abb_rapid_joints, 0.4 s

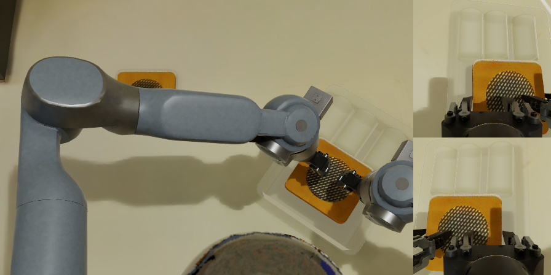R joints 14 18 -70 127 145 5 64, 374 -245 93, 30 2 -95, -49 -86 -17, 52. L joints -28 -80 77 -92 -147 29 -50, 426 -161 97, 13 -29 -95, -55 -82 17, 53. Camera 21 34 1128, 40 3 -91, 6 -100 0
T_ROB_R: MoveAbsJ [14.5,18.2,-69.8,126.8,145.4,4.6,64.0], vmax, fine, tool0;
T_ROB_R: g_MoveTo 51.6;
T_ROB_L: MoveAbsJ [-27.6,-80.2,76.8,-91.5,-146.7,28.7,-49.7], vmax, fine, tool0;
T_ROB_L: g_MoveTo 52.9;

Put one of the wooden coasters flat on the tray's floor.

T_ROB_R: MoveAbsJ [14.3,17.6,-69.5,127.4,145.4,4.7,62.5], vmax, fine, tool0;
T_ROB_R: g_MoveTo 50.6;
T_ROB_L: MoveAbsJ [-27.2,-80.8,76.4,-92.0,-146.9,28.7,-49.0], vmax, fine, tool0;
T_ROB_L: g_MoveTo 50.5;
